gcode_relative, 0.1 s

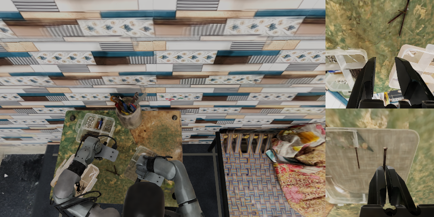R 206 52 25, -1 0 -100, -91 42 1, 2. L 278 252 113, -1 0 -100, -96 27 1, 29. Camera 29 -46 1142, 44 3 -90, 4 -100 -1

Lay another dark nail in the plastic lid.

T1 G91 G1 X-0.1 Y0.2 Z-1.9 A0.1 B0.0 C-0.3 S0.0
T2 G91 G1 X0.0 Y0.0 Z0.0 A0.0 B0.0 C0.0 S27.6
